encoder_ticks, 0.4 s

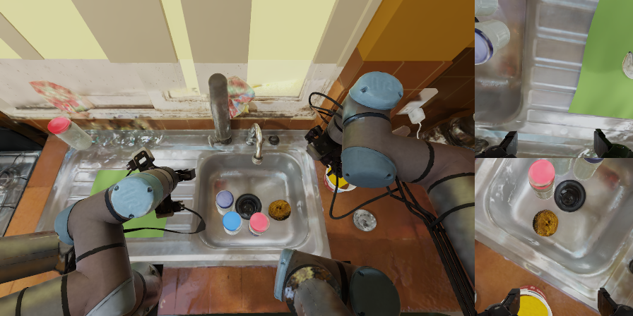R joints 76 -112 130 -111 -92 46, 345 -260 178, 3 -5 -100, 87 50 0, 88. L joints 24 -129 153 -122 -62 -72, 329 200 125, 49 8 -87, -15 99 0, 87. Camera 75 3 754, 44 -2 -90, -1 -100 1
2911,778,3529,791,1002,2576,88,2322,579,3785,661,1346,1232,87

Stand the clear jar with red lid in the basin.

2911,778,3529,791,1002,2576,88,2628,510,3722,639,1228,1631,88
